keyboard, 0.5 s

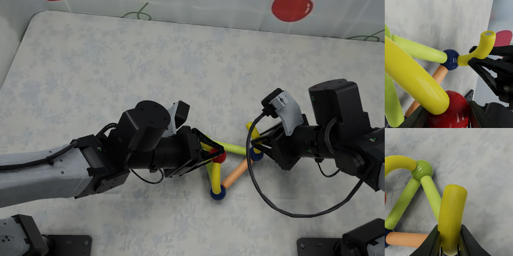R 135 592 235, -62 73 30, 67 29 68, 16. L 37 582 205, 84 52 17, 51 -86 11, 34. Camera 678, 0 91 41, 100 1 0

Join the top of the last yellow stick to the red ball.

R> a1 s2 i1 q12 x16 L> x11
